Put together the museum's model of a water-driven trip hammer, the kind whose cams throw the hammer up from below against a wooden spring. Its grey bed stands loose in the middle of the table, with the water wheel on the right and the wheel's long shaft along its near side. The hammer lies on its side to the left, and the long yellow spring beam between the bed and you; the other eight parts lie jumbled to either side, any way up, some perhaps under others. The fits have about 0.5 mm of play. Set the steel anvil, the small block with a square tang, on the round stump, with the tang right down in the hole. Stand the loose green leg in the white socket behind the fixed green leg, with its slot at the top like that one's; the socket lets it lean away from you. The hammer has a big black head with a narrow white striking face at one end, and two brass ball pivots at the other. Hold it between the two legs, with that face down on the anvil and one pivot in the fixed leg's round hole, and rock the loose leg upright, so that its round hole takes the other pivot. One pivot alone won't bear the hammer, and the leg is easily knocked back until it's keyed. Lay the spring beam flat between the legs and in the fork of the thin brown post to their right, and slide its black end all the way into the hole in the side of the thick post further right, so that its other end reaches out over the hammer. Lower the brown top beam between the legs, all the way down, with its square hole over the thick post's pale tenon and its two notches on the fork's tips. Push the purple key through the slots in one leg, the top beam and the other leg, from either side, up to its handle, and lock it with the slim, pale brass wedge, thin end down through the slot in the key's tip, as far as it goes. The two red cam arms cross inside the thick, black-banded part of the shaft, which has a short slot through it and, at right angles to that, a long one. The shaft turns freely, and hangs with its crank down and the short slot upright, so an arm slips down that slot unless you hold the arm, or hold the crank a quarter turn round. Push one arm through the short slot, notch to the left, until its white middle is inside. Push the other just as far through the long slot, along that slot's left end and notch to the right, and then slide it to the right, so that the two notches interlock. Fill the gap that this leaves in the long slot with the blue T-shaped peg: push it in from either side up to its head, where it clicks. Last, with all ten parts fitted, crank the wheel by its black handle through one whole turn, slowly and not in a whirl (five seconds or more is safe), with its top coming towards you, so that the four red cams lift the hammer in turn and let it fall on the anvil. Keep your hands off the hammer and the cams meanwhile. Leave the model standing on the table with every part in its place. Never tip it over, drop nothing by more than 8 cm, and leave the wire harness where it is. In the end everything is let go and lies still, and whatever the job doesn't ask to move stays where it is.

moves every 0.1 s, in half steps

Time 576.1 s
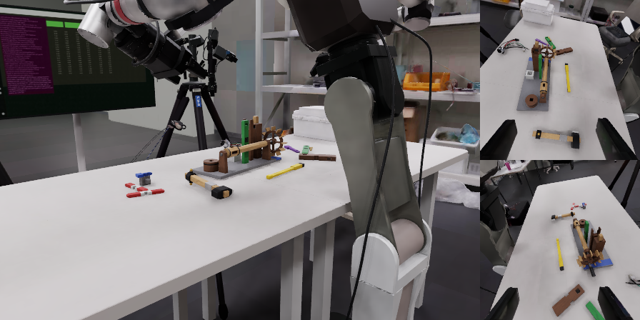C514 R572506584444553436433517572086e643454575 L469508494561554559575485436087e477468414

L477536506494502511500
L451572510488504524500
L453568511486506525460e455480521
L467550509487506520460e455468513
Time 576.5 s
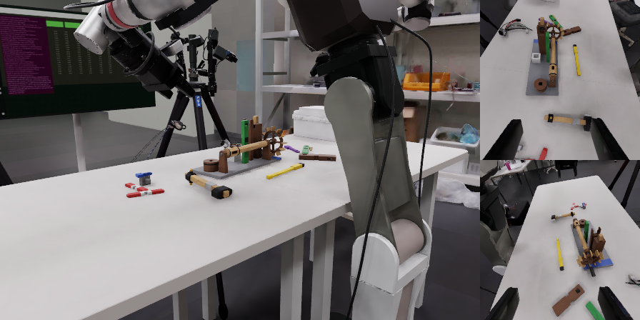C514 R572506584444553436433517572086e643454575 L462520496554566552575491435064e472467418

L460564506482508527466
L447582508476510538486
L441586513472514543495e453488546
L441584513470516543500e451490552
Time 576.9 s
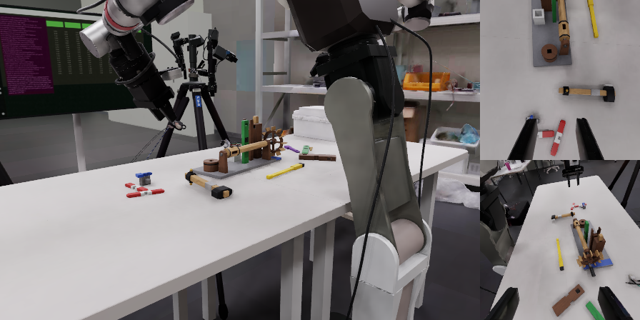C514 R572506584444553436433517572086e643454575 L451536497536587535571499430040e464465425

L441586511468516541500
L444584515470516541500
L444584517471516537500
L444584517473516533500
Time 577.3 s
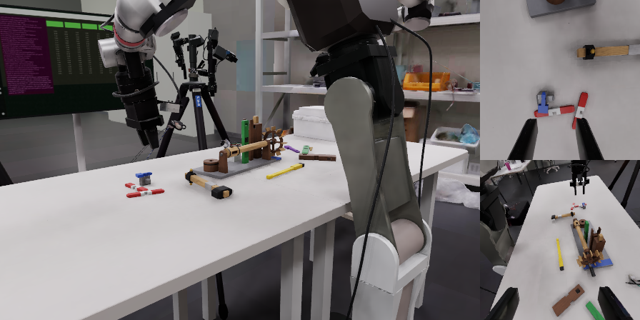C514 R572506584444553436433517572086e643454575 L438554499511599511563502422040e459469438

L448578514477512524500
L454572513483508519500
L473540508489504510500
L495512505
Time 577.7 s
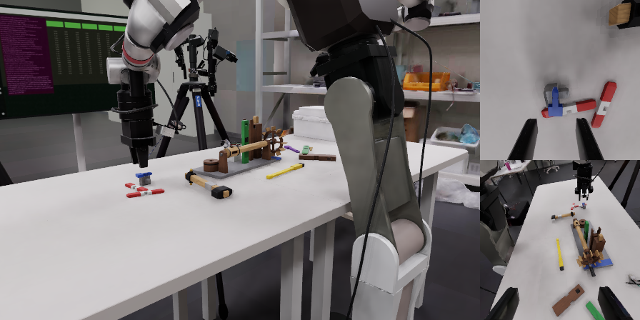C514 R572506584444553436433517572086e643454575 L431565501501600500558500419040e460474451

hold
hold
hold
L500512502503502495492
L500522502507504491492
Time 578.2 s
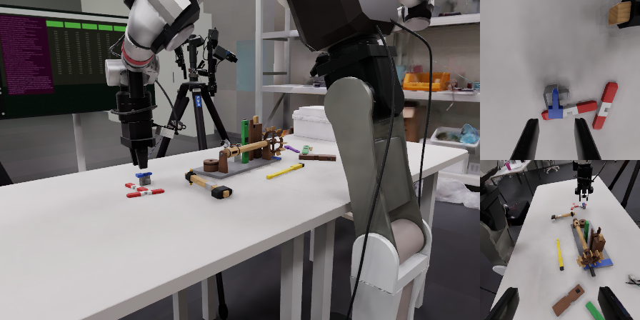C514 R572506584444553436433517572086e643454575 L431567501503600501557499418035e460475452

L498526502503500493495
L498526502
L501520504
L500516500
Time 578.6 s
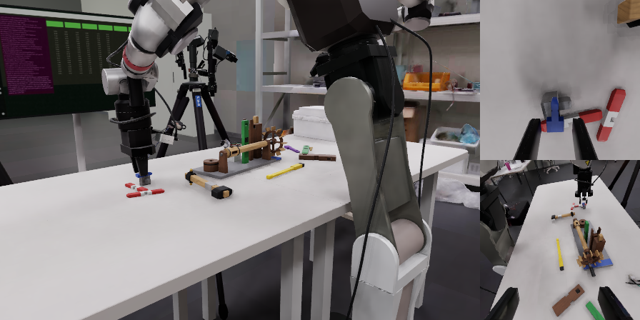C514 R572506584444553436433517572086e643454575 L431572501505600502557498418032e461476455

L498508502
hold
L498500502502502502477
L498500500502502502477
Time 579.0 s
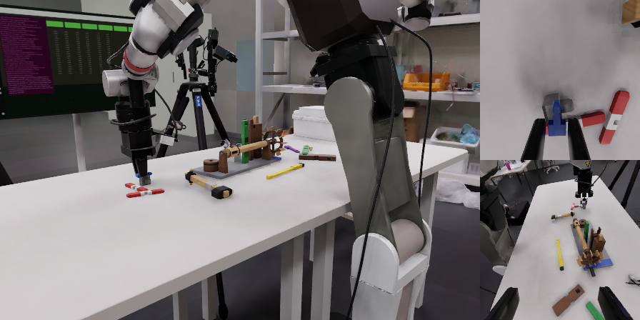C514 R572506584444553436433517572086e643454575 L431573502505600503557499418021e461477456

L498500498500500500487
L498500498500500500491
L500500500500500500491
L500500502500500500491
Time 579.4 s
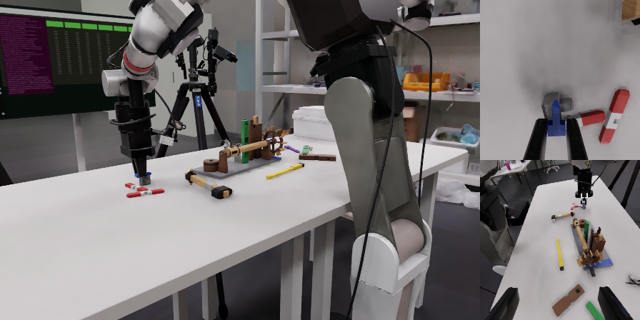C514 R572506584444553436433517572086e643454575 L431573502505600502557499418019e461476455

L500488500
L500476500
L498452500
L498434500
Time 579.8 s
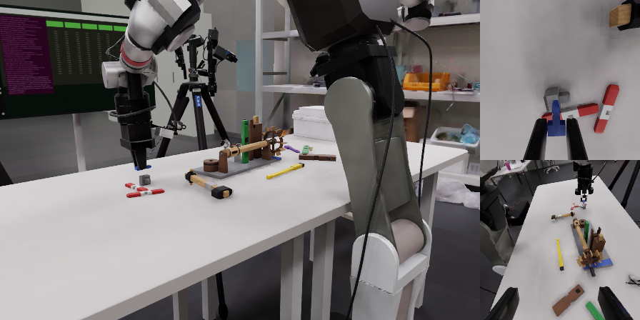C514 R572506584444553436433517572086e643454575 L431565502505600502557499418019e460475452

L498456500
L500488500
hold
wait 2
L519482503498470500490
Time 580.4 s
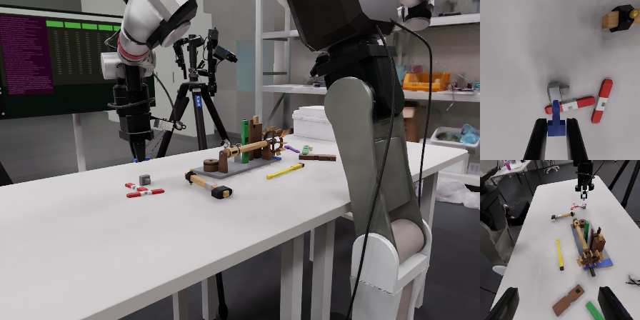C514 R572506584444553436433517572086e643454575 L431561502505600502561499421019e459473450

L535464507496440501490
L547476513496434503490
L553496514497434505490
L561524515498434502490e520522499
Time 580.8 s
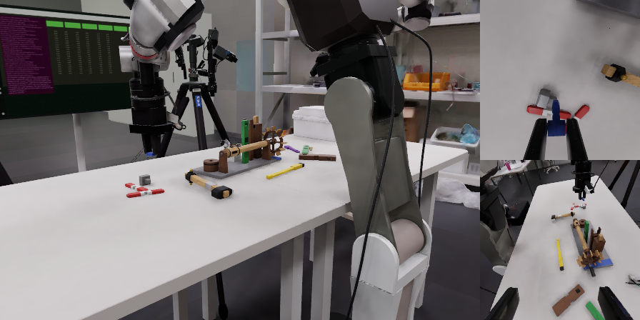C514 R572506584444553436433517572086e643454575 L441559504502600501592499460019e462476447

L559540513498432502490e523526506
L546568509498442502490
L534586509498452502490
L518576499498474500490
